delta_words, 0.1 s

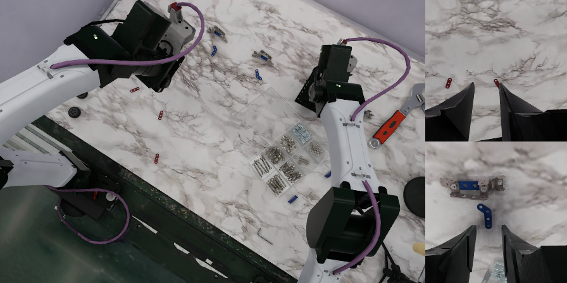R 266 750 256, 23 89 39, 86 0 -51, 30. L -125 647 282, 31 89 34, 74 0 -68, 29. Camera 770, -1 98 19, 100 1 0

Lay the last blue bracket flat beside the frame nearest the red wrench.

R up 11 tipaway 0 open 1 L right 0 tipaway 0 open 1
